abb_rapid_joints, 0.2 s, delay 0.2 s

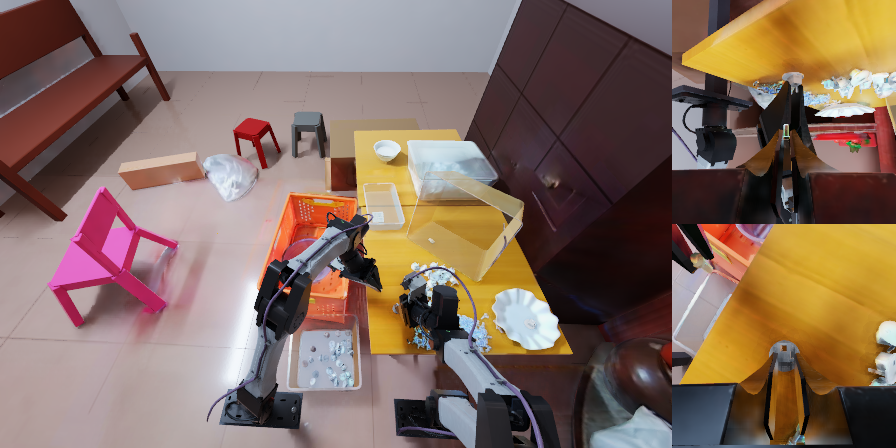R joints 0 68 20 8 -29 -17, 280 -158 544, 66 48 -57, 54 -84 -7, 15. L joints -30 125 106 -71 30 -89, 314 -79 609, -24 -45 -86, 87 -50 2, 6. Camera -54 16 1371, 62 4 -78, 5 -100 -1
T_ROB_R: MoveAbsJ [-0.1,68.5,19.8,7.9,-28.7,-17.4], vmax, fine, tool0;
T_ROB_R: g_MoveTo 15.3;
T_ROB_L: MoveAbsJ [-29.6,125.2,106.5,-70.6,30.2,-89.3], vmax, fine, tool0;
T_ROB_L: g_MoveTo 6.4;

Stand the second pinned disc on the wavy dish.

T_ROB_R: MoveAbsJ [-3.8,74.2,27.1,1.6,-50.7,-36.3], vmax, fine, tool0;
T_ROB_R: g_MoveTo 0.0;
T_ROB_L: MoveAbsJ [-32.9,124.7,101.6,-64.1,30.0,-93.2], vmax, fine, tool0;
T_ROB_L: g_MoveTo 0.0;
